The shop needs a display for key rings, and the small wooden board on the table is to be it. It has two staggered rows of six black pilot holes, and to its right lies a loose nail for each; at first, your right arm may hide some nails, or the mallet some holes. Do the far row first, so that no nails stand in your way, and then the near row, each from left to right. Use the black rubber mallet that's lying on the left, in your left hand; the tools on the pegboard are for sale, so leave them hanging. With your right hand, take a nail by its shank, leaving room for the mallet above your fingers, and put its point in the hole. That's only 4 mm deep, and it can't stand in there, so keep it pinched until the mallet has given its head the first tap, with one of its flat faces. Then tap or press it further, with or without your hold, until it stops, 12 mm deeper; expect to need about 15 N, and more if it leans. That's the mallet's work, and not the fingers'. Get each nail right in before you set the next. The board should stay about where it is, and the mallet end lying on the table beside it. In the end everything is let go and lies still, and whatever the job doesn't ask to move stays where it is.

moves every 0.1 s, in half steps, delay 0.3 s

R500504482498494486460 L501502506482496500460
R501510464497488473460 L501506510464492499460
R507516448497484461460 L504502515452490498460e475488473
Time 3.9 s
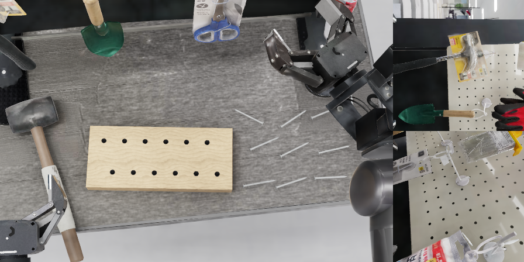C572 R529706358438486577571530563107e567705228 L433725306494488599600503506107e450703174

R508528440496480455460e614482474 L506512519444488499460e464500501
R510536437495476445460e631470482 L510518530441490501467
R515554431492472436464 L511524538439488500479
R516556438494472435480 L508528545443486501492e490534628
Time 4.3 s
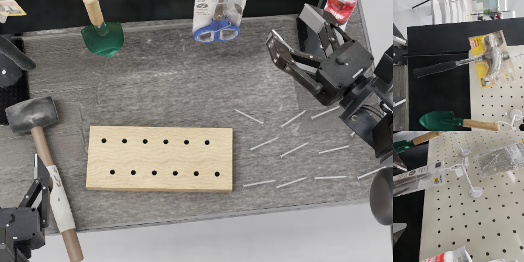C572 R529708349429503571570516569055e577704225 L432730309486523596599506513056e449703175

R519562442494472435492 L508534551447486503500e489526652
R518568450494470437500 L507536555455488506500
R519568458494470437500 L508548551457486503500
R520570466494472435500 L508552549464486501500
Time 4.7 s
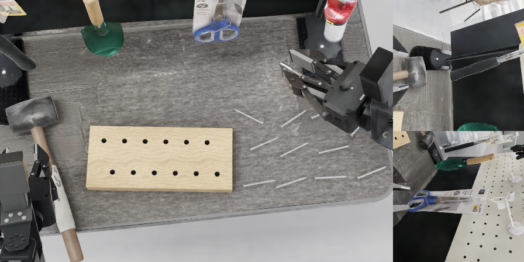C572 R532721337427541555557491582020e597696225 L433740315477561576597514519035e447707192

R520570472494472437500 L500552546467486504500
R517570478494470437500 L497554538469486504500
R518570482494470437500 L495552536473486505500
R515568490494472437500 L494542528479486505500
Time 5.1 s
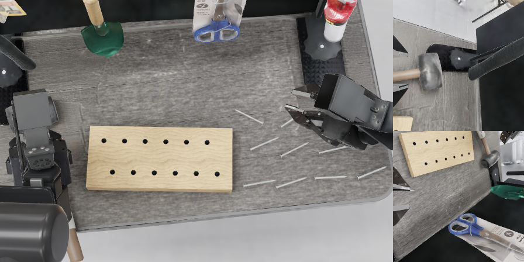C572 R536736328444573539531475592020e606689233 L435752322468579553595522524035e448706217

R515568494494472437500 L495536520483488504500
R508562499496470439500 L496526514490490503500
R506560501496470439500 L497518508494490501500
R501554504494472439500 L501508504
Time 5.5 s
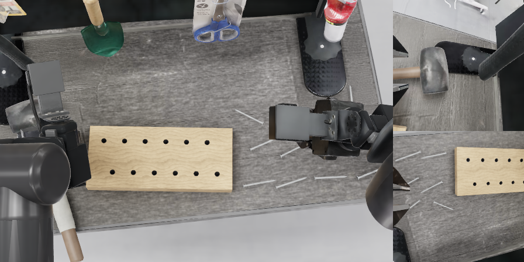C572 R541752324477594525500474597020e604684247 L433761327461585536591529529035e446702232

R497548506494472439500
R495534511497476447500 Le473498503
R493526509498478453500 Le467496502
R493516509497482461500 L490500501
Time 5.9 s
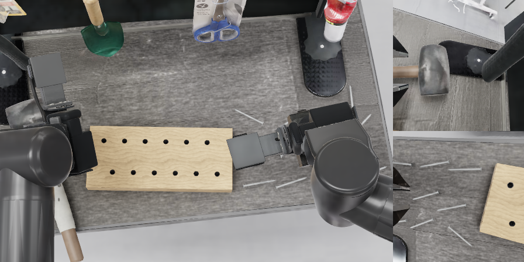C572 R544765323516597519471486595020e592683259 L433764328459586532590531532035e445700236

R491512507496484467500
R493504507500490482500
R494500503501496494500 Le480498501
Le482498500
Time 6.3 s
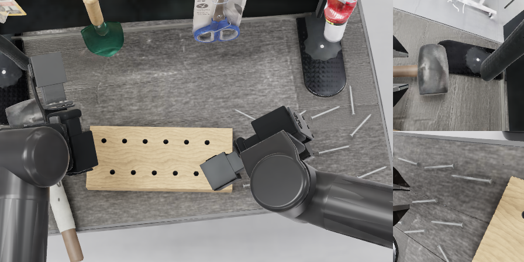C572 R543769324540589520457499590020e579683266 L433764328460586532590531531035e442699236

L494500499
hold
hold
hold
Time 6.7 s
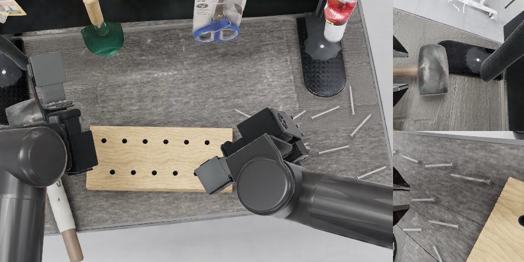C572 R542769324542588521455500589020e576683267 L433764328459586532590531532035e440699237

hold
hold
hold
hold
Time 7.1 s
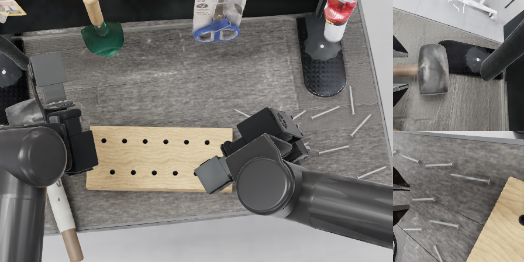C572 R542769324542588521455500589020e576683267 L433764328460586532590531532035e440699237

R499516504 L494524501499498506500
R497534506 L486550502500496512500
R496540499500498500500 L484556498499500508500
R497536496 L486546496e479492509
R499528490 L484530498e474490511
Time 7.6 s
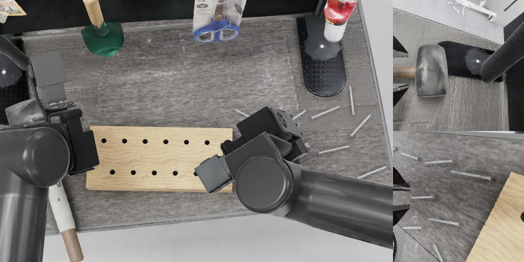C572 R543772326542588522455500589020e574684266 L431768329455584531588534534035e439698237

R502522488 L486522498
R501514490 L496510499
R501506494
R501504496
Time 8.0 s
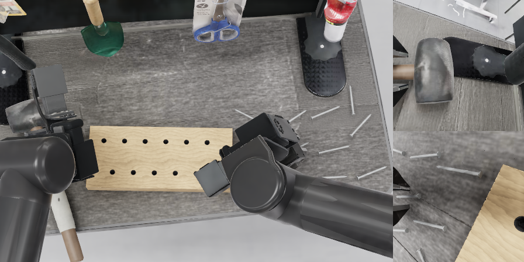C572 R542777325542588522454499589020e571686265 L429776328455584531588535533035e437697239

R501504496
R501504496
R501504496
R501504496
R501504496
R500502498498500500480 L502502500500500500465
R500502500498500500480 L502502500500500500465
R500502502500500502489 L500500500500500500477
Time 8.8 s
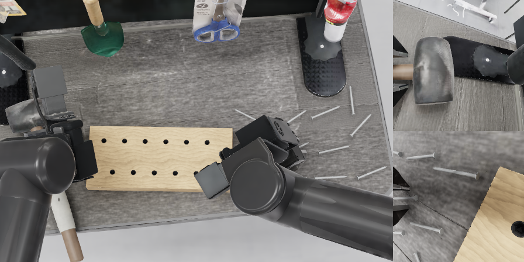C572 R542778325542588522454499589020e571686265 L429776328455584531588535533035e437697239

L500500500500500500479
R496488498500506514500 L500500500500498500479
R493474495501514526500 L500500500500500500479
R480460499503522539499 L503482494500500498490e475498493
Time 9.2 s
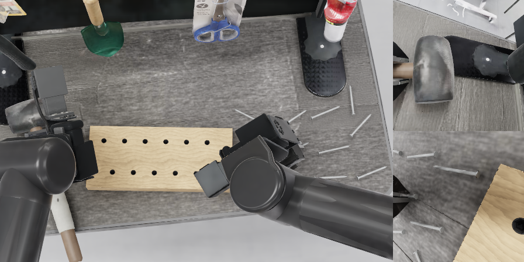C572 R542778325542588522454499589002e573686265 L429776328455584532588535533022e437697239

R464454497504524547499 L504464488501502494490e464502483
R434454498503528555499 L504442488509510477490
R414456497503530557499 L514432486514514455490
R388462496505530559499 L512428481515514443490
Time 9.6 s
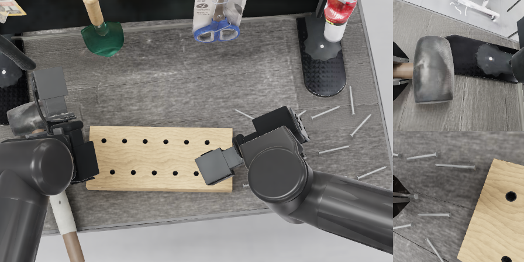C572 R537770325521596520468488594002e579686262 L430773326457585531589533532021e432698236

R370468493505530559499 L518426482514516437490
R356476492502530561499 L524430483512516435490
R348482493500530561499 L524434483512514435490
R348490491500530561499 L528444483510514435490
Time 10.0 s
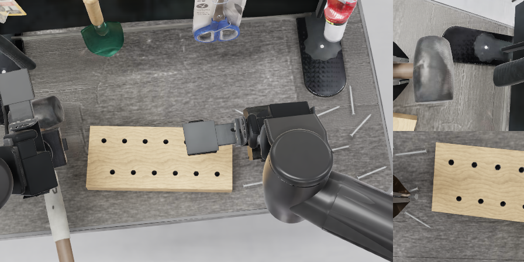C572 R516762326485596523496476597002e579691256 L436760323498591541597492522021e421698226

R350496491500532561499 L526452485506514434490
R362508492500532561499 L526462489502514434490
R370514491500530561499e435518455 L523466495502514434490
R398524493499528554499e459508475 L520476501502512438490e470466532
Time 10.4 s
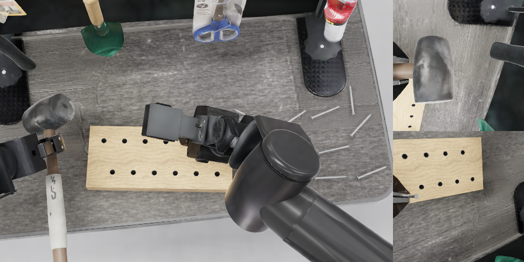C572 R486758327453581534527477593002e566699246 L444749319546577544583446508021e411695222

R423524500500526548499 L516488502500512439490
R453526502499522538499 L508500503498510453490
R472526500500518530499 L505502507497508463490
R488514502502508514499 L503496510501504480490
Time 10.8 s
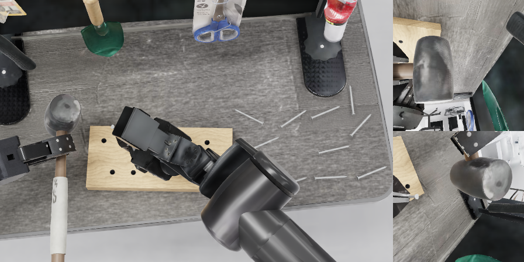C572 R464761327432556547552493585002e555702240 L449744317580546538549413501021e406690226

R498508500 L503494510
R499496504 L501492508
R499496504 L501494506
R500498502 L501494506
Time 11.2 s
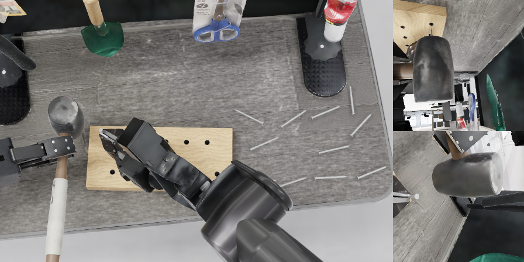C572 R460764326429547552559500581002e553701241 L450745317588533535535406501021e406687233

L503492504
L503494504
L502496502
hold
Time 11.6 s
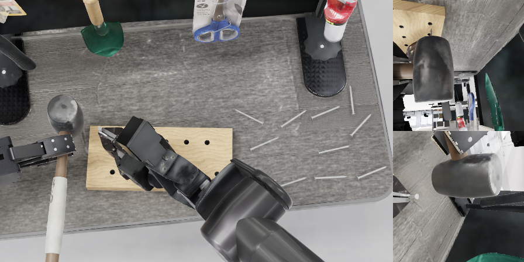C572 R460764327429547552559500581002e553701241 L450745317588533535535406501021e406686233

hold
hold
R498504498 L506502501500498500490
R497510496 L514502502500496498490
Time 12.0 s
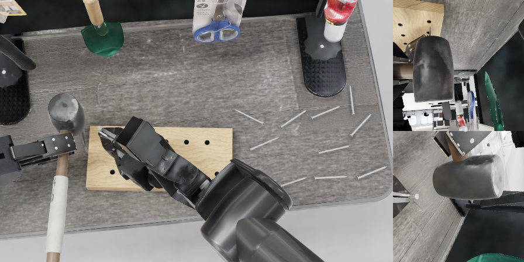C572 R460764327429547552559500581002e553701241 L450744318588532535534406500021e406687233

R497512496 L530506500499496496490
R498512500 L543512497499496496490
R500510502e507490523 L543518497501496494490
R502510502e507490523 L537522497501496494490
R504508502 L519530492
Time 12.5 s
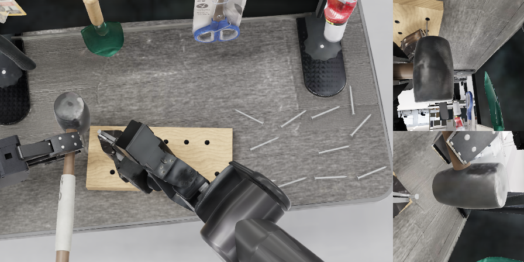C572 R459766326429547552559500581002e553700243 L455745318587531537533406502021e408689232

R502506502 L505536489
R500504500 L498538486
R498504500 L500536484
R498506500e504492519 L500536484
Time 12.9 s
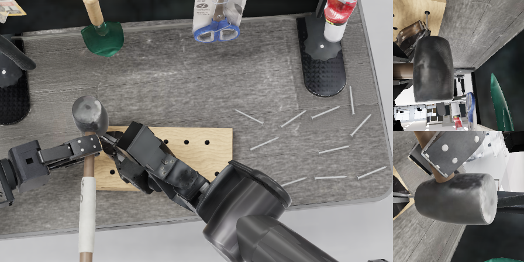C572 R460768326429547552559499581002e554699246 L459750318587528540530405501021e411691231

R498508498e505490521 L500536484495502505490
L500530484493502505490
L500526484493502505490
L500526484493502505490
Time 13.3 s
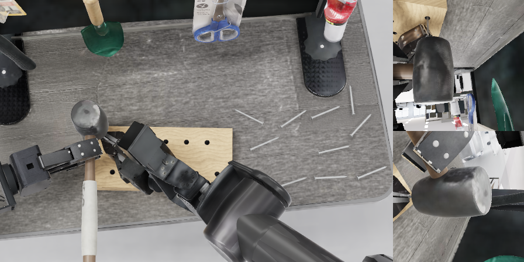C572 R460769326429547552559500581002e554699247 L459752318588525540528404499021e412692232

L500526484493502505490
L500526484495502505490
L500526484495502505490
L500526484495502505490
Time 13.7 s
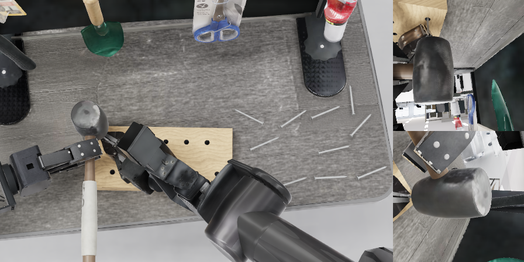C572 R460769326429547552559499581002e554698248 L459752318588525540528404500021e412691232

L500526484493502505490
R501498496498500500518 L496530481493502505490
R503498494498500500518 L490534481493502505490
R519494490500492488514 L492534481495502507490
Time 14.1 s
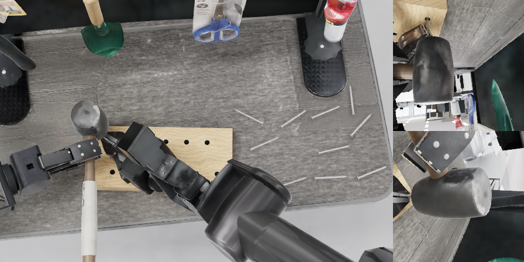C572 R460769326429547552559499581002e555698248 L459752318588525540528404499021e412691232

R540492487500486472500 L494530483495500507490
R567480494501478460500e587474545 L496526483495500505490
R583472500502472454500e587458560 L496526483493502505490
R613472516505468446500 L496526483493502505490
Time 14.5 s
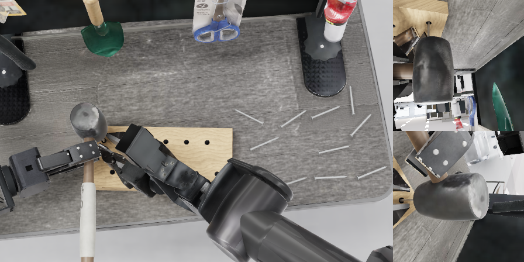C572 R463769323431555547554496584018e561697251 L458753317588526540528404499021e412691233

R626472524505468444500 L496528483495502505490
R643476536503468442500 L498528484495502505490
R646480543504466440500 L498530484493502505490
R648484553506466440500 L498530482493502505490
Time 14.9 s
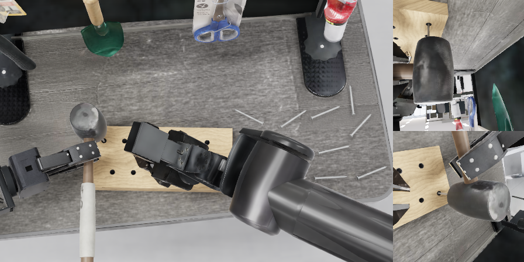C572 R483766322446578532530482594018e575688261 L458754317588525540528404499021e413691233

R646488555505468442500 L498532482493502505490
R642494556504468440500 L499534480493502507490
R636500556504468440500 L499536478493502507490
R616504553504466440500 L497538475493502507490
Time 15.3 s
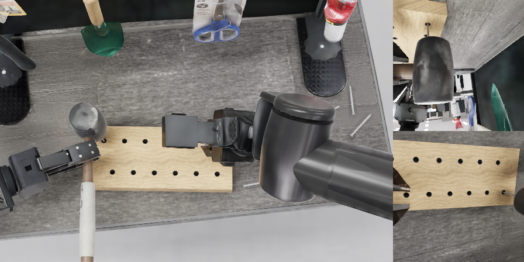C572 R511765327476594522496477597018e582674272 L458754318588524540527404499021e413691233

R601508547504466440500 L497542473493502507490
R570510539503468444500e445490519 L498544471491502507490
R549514530503470448500e436504510 L498544469491502509490
R520518515501476460500 L498544469491502509490
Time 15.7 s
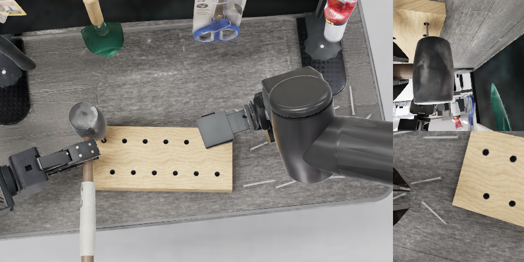C572 R536767335512597520464485592018e578665279 L458754318588523541527404498021e413691234

R507514511500480468500 L498544469491502509490
R499506510500488482500 L496544471489502509490
R497500508503496494500 L496544471489502509490
R499498504 L496544471489502509490
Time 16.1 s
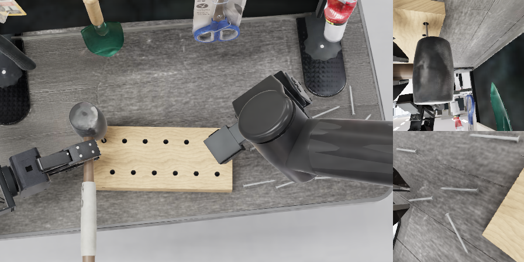C572 R543771339537590525446499584018e569665281 L458754318588523541526404497021e413691234

L496544469491502509490
L496544469491502509490
L496544469489502509490
L496542469489504511490
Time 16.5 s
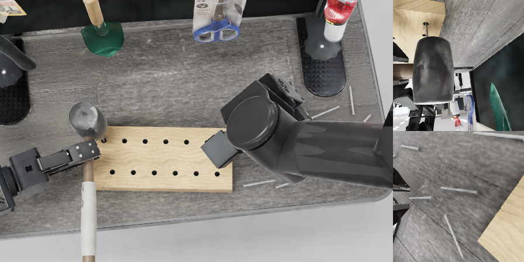C572 R542771339539588526444500583018e565666281 L458754318588523541526403497021e413691234

L496544469489504511490
R500514502 L494524481489502509490
R500528500500498500500 L493506493491502509490
R499532496 L494494499493502509490
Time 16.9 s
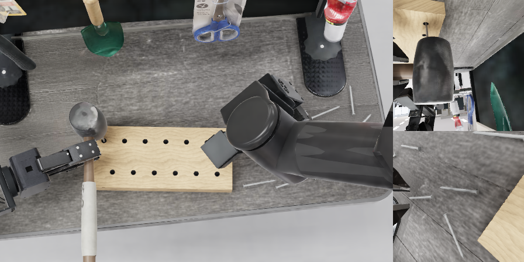C572 R542771340539588526444500583018e565666280 L458754318588523541526403497022e413691234

R497528496 L497482508495502505490
R499522496 L499474506
R499518492 L499466506
R499510494 L498480502
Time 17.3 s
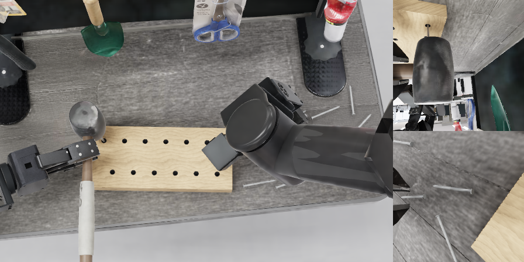C572 R543776340539588527444500583018e563669279 L458753318588529539531405502021e412691233

R497504496e503510494 L499496496
R496502498e505508495 L501502496
R501504496
R502502498
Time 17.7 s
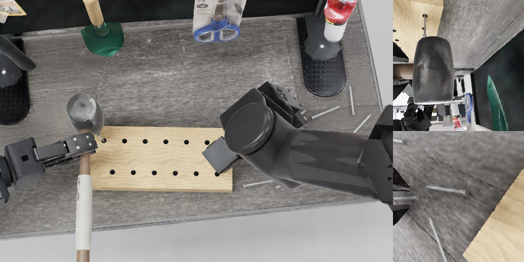C572 R542777340539588528443499582019e561671278 L457749319588529539530405502021e411690233

R502502498
R502502498
R502502498
R502502498498500500481 L500498498
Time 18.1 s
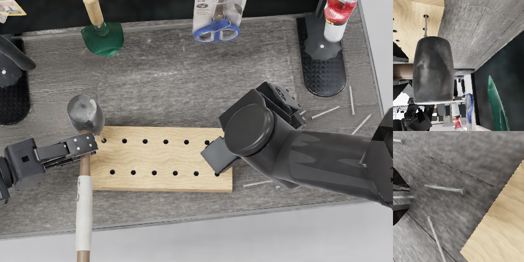C572 R542778339539588527444499583019e562672278 L458749319588529539530405502021e411690233

R500502500498500500481 L501492496
R500502500500500500489 L502488488500500502490
R498502498 L502488482
R495488495500506514500 L505490474
R491472493498514528500 L508492471500500502490
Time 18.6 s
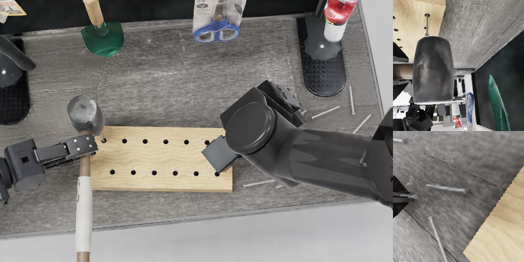C572 R543778340539588527444500583002e563671278 L458747318587529539531405502021e410691230

R480456495499524540499 L508492469
R470446500502530547499e586486493 L506494469500500502490
R440446492501532555499e575502481 L506496472
R424452482501534559499 L505498474499500504490
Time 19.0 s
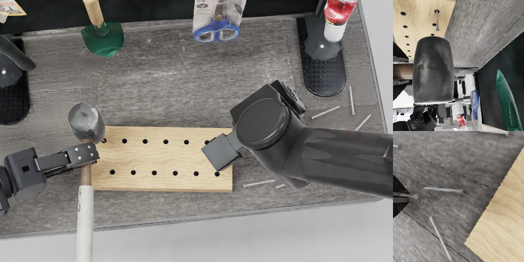C572 R540774338526594523452491587002e571670278 L459745313587530539532405502021e409693224

R400460475500534561499 L504498484
R389466472500534561499 L501500490
R377476468498534560499 L500500498
R371484465496534560499
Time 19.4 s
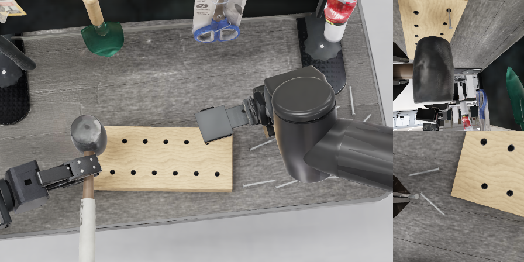C572 R525764336492597523481476595002e582672274 L460745308586532539534406502021e408694219

R367492465496534560499
R363498464498534560499
R373508466496532560499
R381516467496532560499
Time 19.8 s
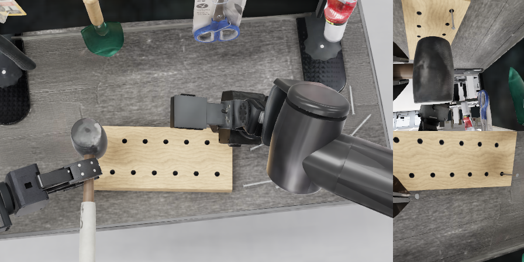C572 R500759331459586531516474595002e582682265 L460745308586533539534406502021e408694218

R408526476497532556499
R422530478495530552499
R451532488495524542499
R463526491496520534499
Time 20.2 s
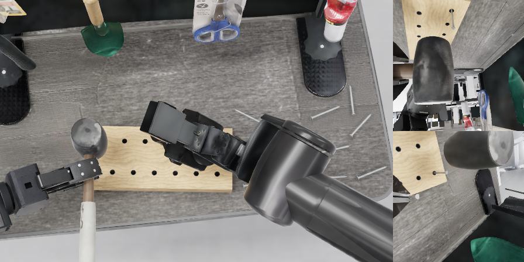C572 R476759328435562544546486588002e574695252 L460745308586532539534406502021e408694218

R484516498498512518499
R493508495497502506499
R498498504
R497496506
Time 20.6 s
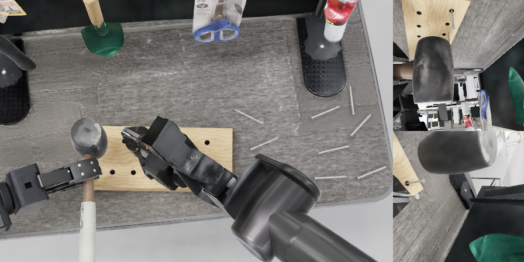C572 R469764326429547552559500581002e566700244 L460745308586532539534406502021e408694218

R497494506
R498494504
R498496502
R498496502
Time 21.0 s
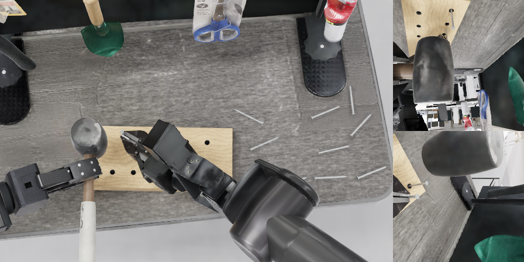C572 R469765326429547552559500581002e565701244 L460745308586532539534406502021e408694218

hold
hold
hold
hold
R498506500 L505500507
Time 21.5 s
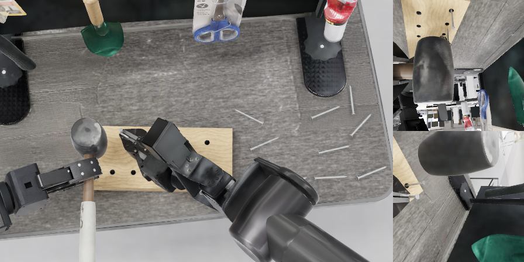C572 R468764326428547552559500581002e564700244 L460745308586532539534406502021e408694218

R496512498 L512502514498502502490
R498516498 L526506530
R500514498 L537510541498504502490
R502512500e502494514 L539514541
R502512500e502492516 L534514537498504500490
